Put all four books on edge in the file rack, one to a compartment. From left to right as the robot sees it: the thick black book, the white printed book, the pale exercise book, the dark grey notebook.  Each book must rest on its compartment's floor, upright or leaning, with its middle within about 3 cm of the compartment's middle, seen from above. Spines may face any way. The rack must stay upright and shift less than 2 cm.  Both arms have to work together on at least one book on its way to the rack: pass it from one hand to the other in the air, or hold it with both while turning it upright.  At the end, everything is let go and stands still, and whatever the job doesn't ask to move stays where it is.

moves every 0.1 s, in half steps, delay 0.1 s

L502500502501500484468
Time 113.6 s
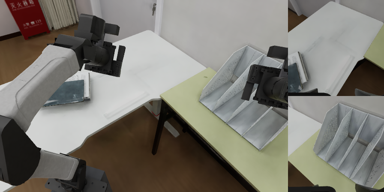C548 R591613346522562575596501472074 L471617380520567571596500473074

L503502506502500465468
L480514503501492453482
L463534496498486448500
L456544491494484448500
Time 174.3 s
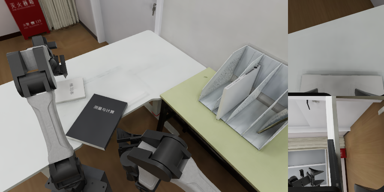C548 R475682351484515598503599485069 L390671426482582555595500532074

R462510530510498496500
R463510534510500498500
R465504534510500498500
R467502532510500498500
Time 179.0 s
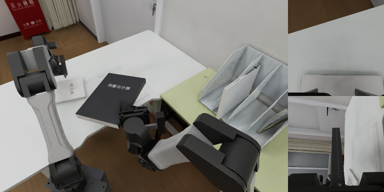C548 R483640360492510599515599491021 L390671426482582555595500532074

R536430496503498483490
R538436494500498478490
R529442493501496482490
R540428498503498481490
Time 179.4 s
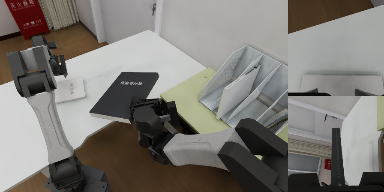C548 R494634360497518598531594484021 L390671426482582555595500532074

R547418505505500483490
R533420505508498489490
R538418508508500487490
R540418508505500481490
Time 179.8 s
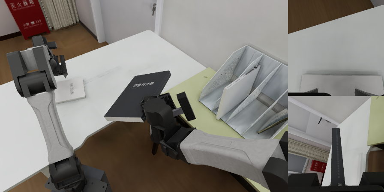C548 R504631358503524597545586477021 L390671426482582555595500532074

R522424511508498489490
R527418514508500485490
R531408519509500482490
R540400520506500477490
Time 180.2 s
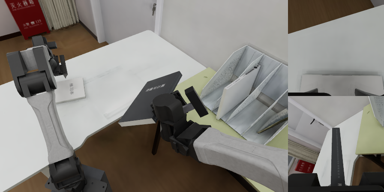C548 R515631356510532594559574469021 L390671426482582555595500532074

R550396522508502474490
R552404522505502471490
R552416520503502467490
R552434518500502464490
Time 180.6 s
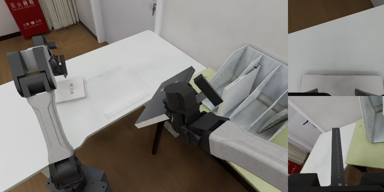C548 R527624355518536591570560462021 L390671426482582555595500532074

R553444518498502460490
R557450517495502458490
R562450518495502454490
R564446520495504454490
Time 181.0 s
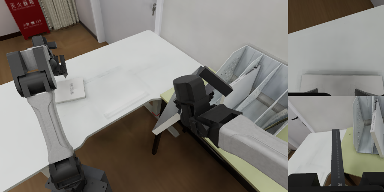C548 R538624354527541587581540456021 L390671426482582555595500532074

R560442523499504456490
R543442526504504465490
R537446527505504469490
R532448525505504471490
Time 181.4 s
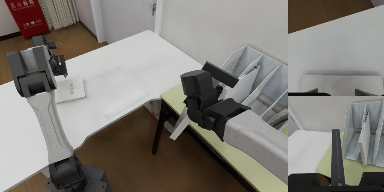C548 R548623353535543583586521453021 L390671426482582555595500532074

R533448527506504473490
R531450527508506474490
R523452529509506478490
R521454529509506480490
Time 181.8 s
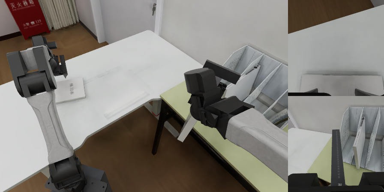C548 R552623353539543581587512452021 L390671426482582555595500532074

R519456529509506482490
R521458531509506482490
R523460531509508482490
R519460529510508484490
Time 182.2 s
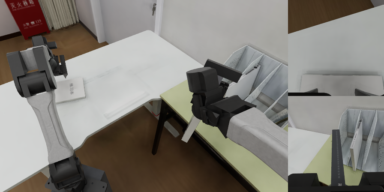C548 R554623353541543581587508452021 L390671426482582555595500532074

R513460530510506484490
R509460529510504486490
R505460530510504486490
R505460530510504488490
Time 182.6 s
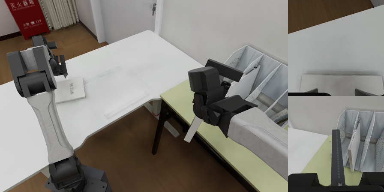C548 R556622353542543580587506451021 L390671426482582555595500532074

R505460530510504488490
R504466528511504490490
R503480522509504492490
R500494514505502495490
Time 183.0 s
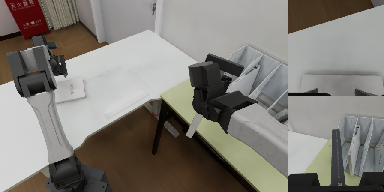C548 R557618355545539581586505450021 L390671426482582555595500532074

R497500509
R495500505
R494498503
R496498503
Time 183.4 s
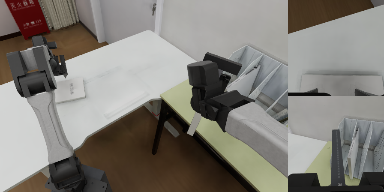C548 R557618357547537580586503449021 L390671426482582555595500532074

hold
hold
hold
hold
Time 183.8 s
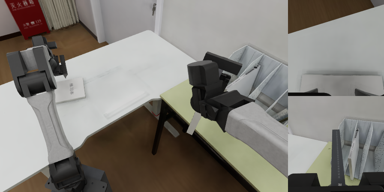C548 R557618357546536581586504449021 L390671426482582555595500532074

R508520515497508505490 L497512517497500496500
R520538533493514507490 L495524533493500495500
R530556550489520506490 L492538550491502495500
R539564554486522504490 L494548550489502496500
R531552544488518504490 L501544534489502496500
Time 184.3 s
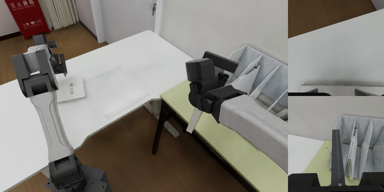C548 R560623362552540576582502443021 L387675433482582554595499532074

R532540546493518505490 L508540515487502494500
R533532551495518505490 L512534502485500494500
R532524548497516505490 L510526498487500496500
R540526548496516503490 L513522482485498494500
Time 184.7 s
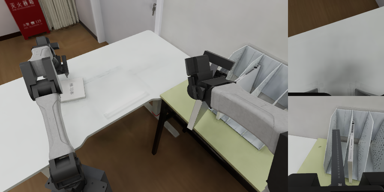C548 R565631371559544568576499435021 L386681437484585550595499531074

R546526549494516503490 L519522467481496493500
R542522544494512501490 L519518467481496493500
R546518547496512503490 L515514467483492493500
R546516547494510503490 L515514465481488493500
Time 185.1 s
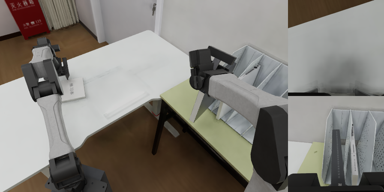C548 R572634381564544563571499429021 L387683434486588544595499532074

R540512544494508503490 L514518463481488493500
R546514545494506503490 L515520457478482491500
R549516543492504503490 L516522451478476489500
R542518534490502504490 L516522451478476489500
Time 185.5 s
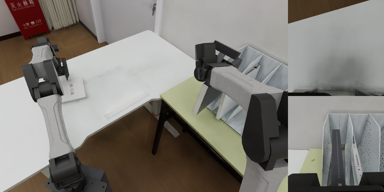C548 R579635391568543559565501424021 L387682432485590540593499537074

R547516539492500503490 L523524429471470484500
R547514543492500503490 L533524404462466480500
R538510536494498503490 L535522401462468478500
R538508536 L537518405464464475500
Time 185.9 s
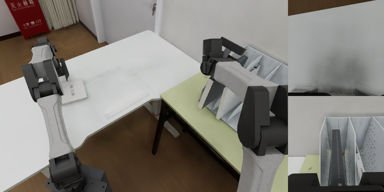C548 R588637399570543557562502422021 L388683429482592535588499548074

R537506530496496503490 L531514414468460477500
R531510527498496502490 L523508427478452479500
R524516522501496504490 L515504441487448484500
R512526512499496504490 L527500427490446485500
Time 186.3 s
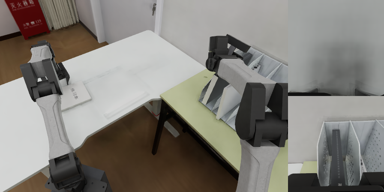C548 R595638405571542556561503420021 L390685421484596523578498562074

R501532508497494505490 L535494415492446489500
R493522507497494505490 L533494428490460489500
R492522503497494505490 L534494436495458493500
R494524499495494505490 L534492446499456496500
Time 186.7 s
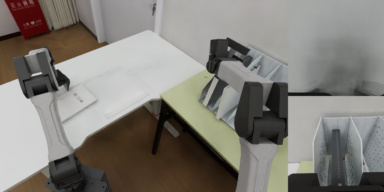C548 R596642406572543555560501420021 L394686409485598515563498578073

R494520499497494505490 L549492429497450494500
R494516499497494505490 L557494426497448492500
R494518491494496503520 L558492434499452494500
R497522484492498503520 L563490441499460496500
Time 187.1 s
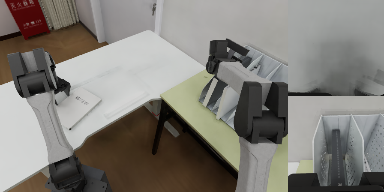C548 R596643406572543555560501420021 L400686398483598510544499590073

R485510472490500504519 L576490453499474496500
R467520445477498508500 L580490469502484498500
R448530419467496509500 L586490478502490498500
R430538406461494510500 L586490482504494497500
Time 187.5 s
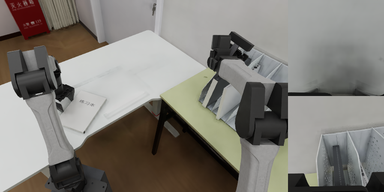C548 R598632408576533556556512418039 L409686389482598505532501595073

R433564410455492511500 L567490489503496495500
R429590400447490511500 L561490488503498493500
R453624410441490510500 L540490496503498495500
R468642416436490508500 L532490495503498495500
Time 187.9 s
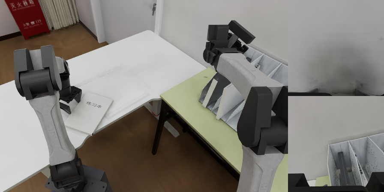C548 R589619404576528558555520419039 L417686387481598504531502595073

R480642428438490506500 L524490498503500495500
R483638432440488506500 L522490498503500493500
R482632436440488508500 L522490498503500493500
R482628438442488507500 L522490500503500493500
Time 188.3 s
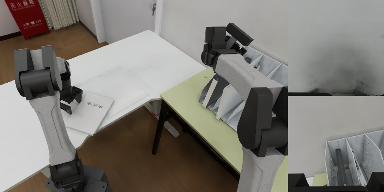C548 R588621403577530557554518418039 L418686387481598504530502595073

R464608429446488507500 L532490497503502493500
R451588423450488506500 L536490494
R447562425458488505500 L532492495
R451528437470488505500 L524492496502502498500
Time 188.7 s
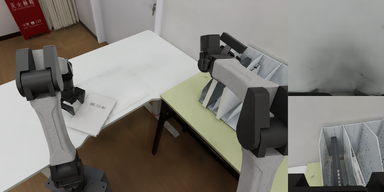C548 R586630398575537554555509417039 L422685386483598505531501595073

R464514443474490504500 L516494499
R475518447474492502500 L512494500
R480530451472494501500 L510494498502502500500
R480540453470494501500 L508494499
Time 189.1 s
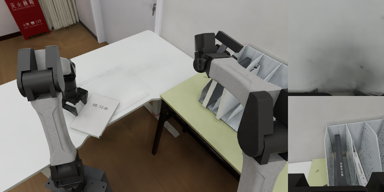C548 R579627395572538558558511420039 L426685384484599504531501595073

R482542452469494499500 L506496499
R484538450469494499500 L506496501500502502500
R486534450471494499500 L506496501
R490532451471494499500 L504496501
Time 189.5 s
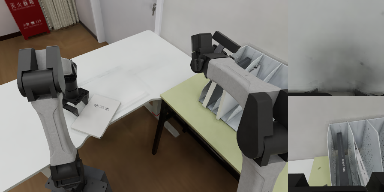C548 R575627394571539559560511421039 L427685384484599505532501595073

R495534454471496497500 L502496500
R499538458471496497500 L498496498
R501542457469496497500 L498496498
R501542457471496497500 L498496500
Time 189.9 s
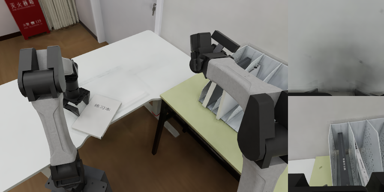C548 R574626393570539560560512421039 L428685384484599505532501595073

R501542457469496497500 L498496500
R502538461471498497500 L498496500
R499530468475498498500 L498496500
R498524476482498499500 L498496500
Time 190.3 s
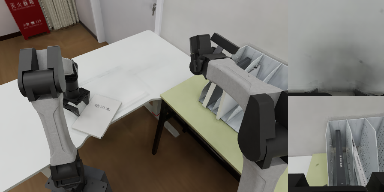C548 R574628390571541558561507421039 L428685384484599505532501595073

R499518482486498500500 L496498501
R500512490492498499500
R501506494
hold
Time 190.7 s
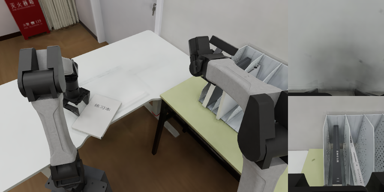C548 R574630388570545556561502421039 L428684384484599505532501595073

hold
hold
R471500495508500509519 L508500499
R442500491517500519519 L516498497502498500500
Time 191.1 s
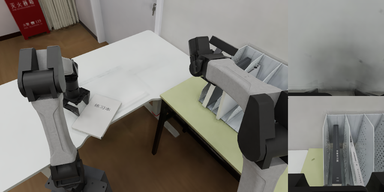C548 R574631388570545555561501421044 L428684384484599505532501595073

R427498489524500522509 L520500497502496500500
R419506487527496532500 L531500493
R421516486530496538500 L539504490
R440514493527498532500 L533504491
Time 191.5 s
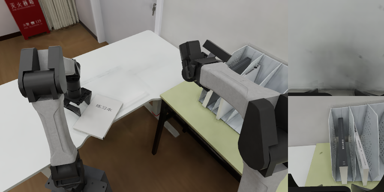C548 R563632384564548560563513423057 L431684383483598505532501595073

R435512500532496537500 L535504490
R424510504537494543500 L537504490
R438504506534496535500 L531504491
R428500508537494539500 L531504491502500498500
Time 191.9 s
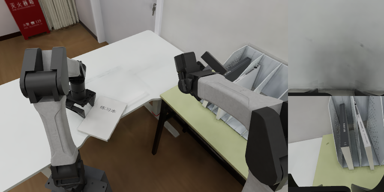C548 R554638379554551566562529427057 L436684381482598505532501595073

R423500510539494542500 L529504491502502498500
R436498508532496535500 L523504494
R430498507535494539500 L518504489495504497500
R422496506540494544500 L512506484493504497500
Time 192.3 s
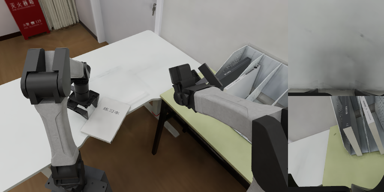C548 R544642377544551574558546433057 L440684379482598505534501594073

R438494506534496537500 L507506483491504497500
R430492505535494539500 L494494487491504495500
R424488508540494544500 L480482489491504495500
R438486506534496537500 L480480491491504495500
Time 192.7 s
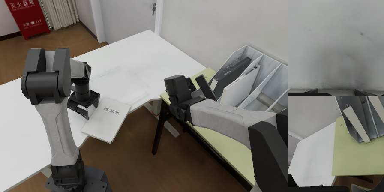C548 R535646374533548581552562441057 L440683379482598504535502594073

R431490501535494541500 L466470505495502497500
R425484502540496546500 L455458521502500498500
R440484504532496537500 L460464527
R433490499533496541500 L457464533508498501500
